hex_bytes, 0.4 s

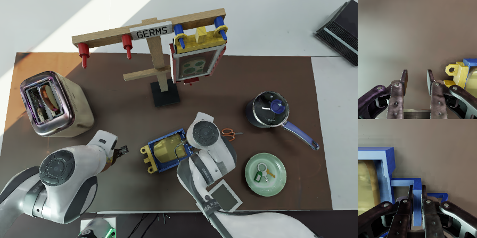R 86 739 20, 1 100 -1, 92 0 39, 12. L -247 670 -53, 0 100 0, 92 0 39, 36. Camera 763, 2 99 15, 100 -2 0

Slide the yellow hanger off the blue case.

8048018037DB80180FFFF80080080080080080099D
